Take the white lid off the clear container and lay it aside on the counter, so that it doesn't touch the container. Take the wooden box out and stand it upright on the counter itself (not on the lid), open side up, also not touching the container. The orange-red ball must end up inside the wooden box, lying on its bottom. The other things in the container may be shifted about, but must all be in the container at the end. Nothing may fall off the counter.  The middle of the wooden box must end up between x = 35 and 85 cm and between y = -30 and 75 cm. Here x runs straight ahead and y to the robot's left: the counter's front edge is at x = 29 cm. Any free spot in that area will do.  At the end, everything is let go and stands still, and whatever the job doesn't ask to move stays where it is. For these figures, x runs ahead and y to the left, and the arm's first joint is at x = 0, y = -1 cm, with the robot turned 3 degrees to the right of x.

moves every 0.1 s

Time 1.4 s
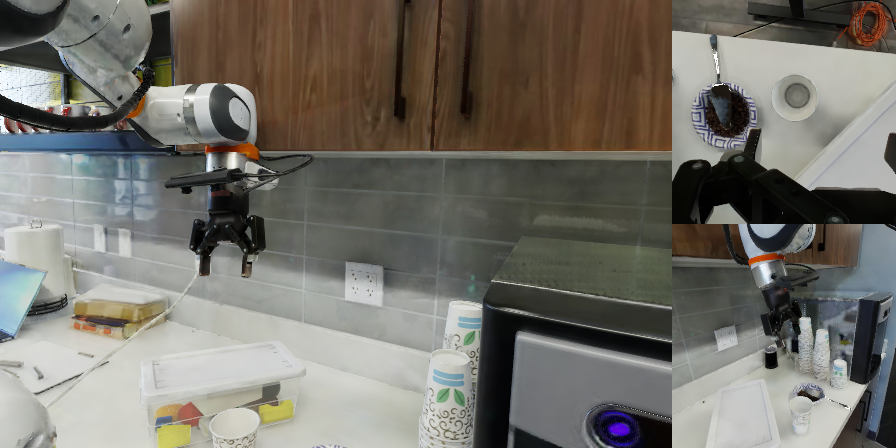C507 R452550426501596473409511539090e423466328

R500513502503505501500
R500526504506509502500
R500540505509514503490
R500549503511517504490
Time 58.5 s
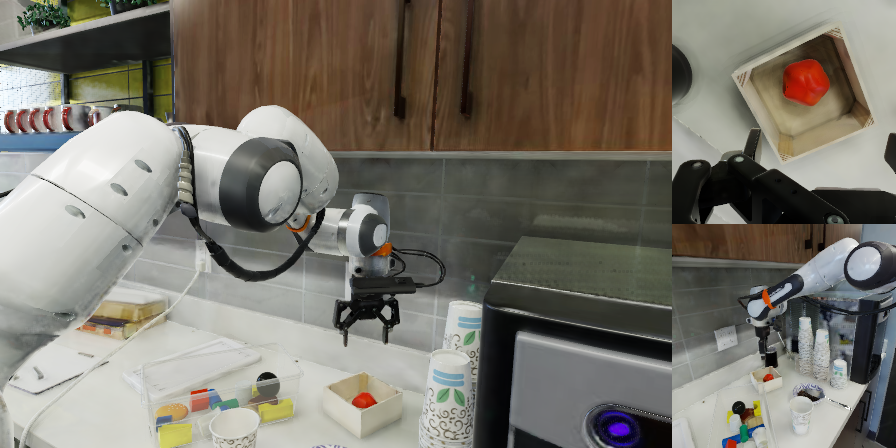C507 R520600474501600499402500478091e465501371

hold
hold
hold
hold
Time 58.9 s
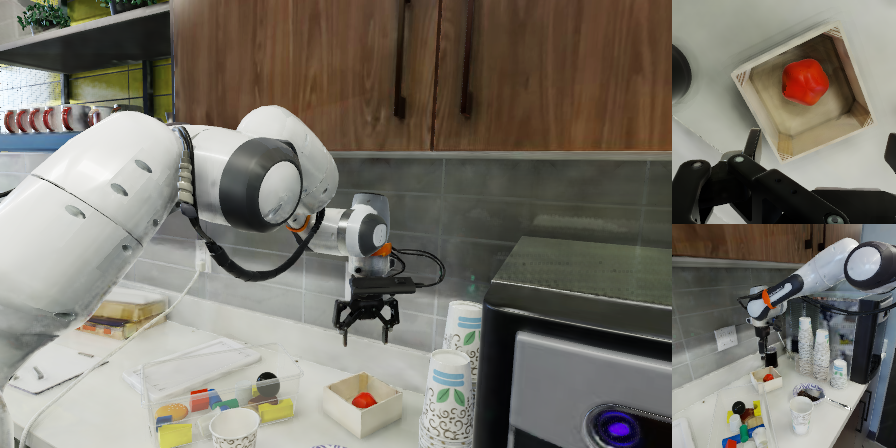C507 R519600474501600499402500478091e465501372

hold
hold
hold
hold
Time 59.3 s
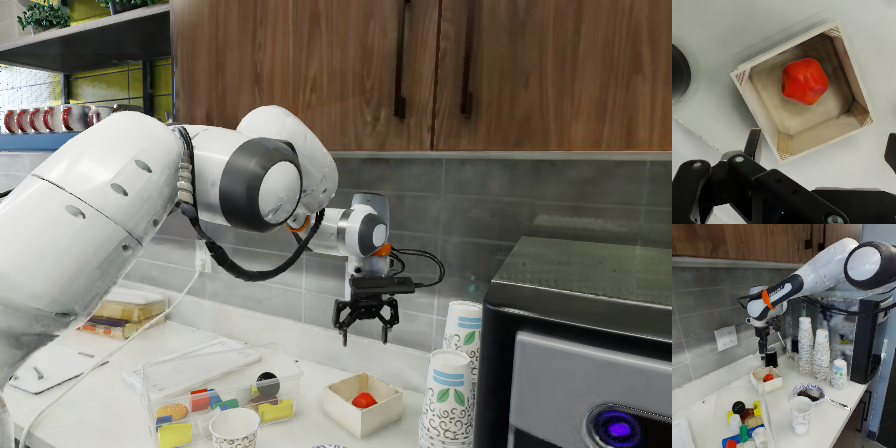C507 R519600474501600499402500478091e465501372

hold
hold
hold
hold
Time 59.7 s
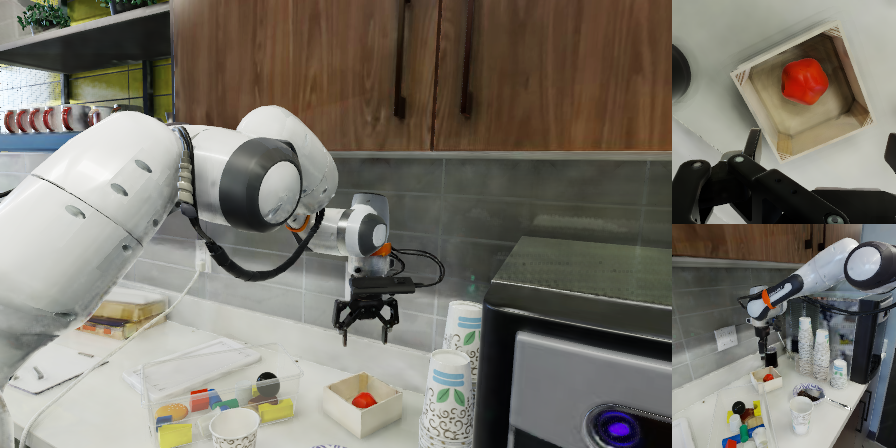C507 R519600474501600499402500478091e465501372

done
